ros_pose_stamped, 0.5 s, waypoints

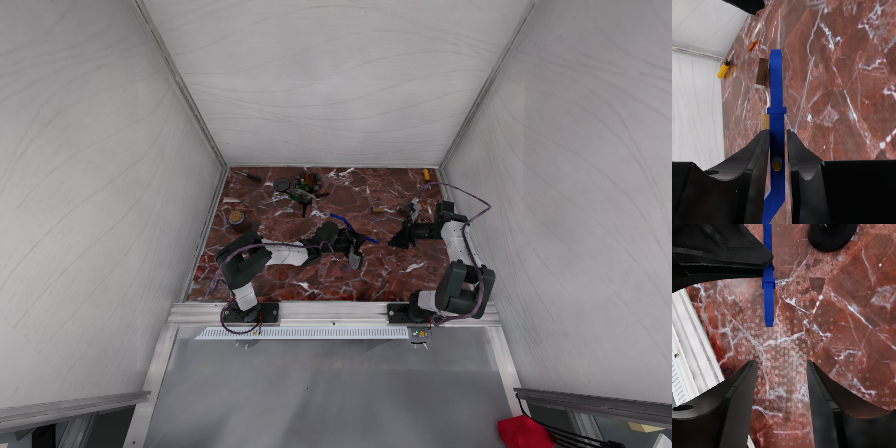R 233 -219 162, 26 85 -46, 72 -49 -49, 36. L 249 -114 136, 17 -95 -28, -53 14 -83, 10. Camera -178 4 964, 51 -1 -86, 0 -100 1
right_pose: {position: {x: 0.2332, y: -0.2194, z: 0.1619}, orientation: {x: -0.806, y: -0.285, z: -0.310, w: 0.416}}
right_gripper: {position: 0.0355}
left_pose: {position: {x: 0.2494, y: -0.1142, z: 0.1357}, orientation: {x: 0.276, y: -0.750, z: 0.593, w: 0.102}}
left_gripper: {position: 0.0104}

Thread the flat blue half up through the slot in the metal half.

right_pose: {position: {x: 0.2341, y: -0.1993, z: 0.1587}, orientation: {x: -0.800, y: -0.276, z: -0.303, w: 0.437}}
right_gripper: {position: 0.0359}
left_gripper: {position: 0.0000}
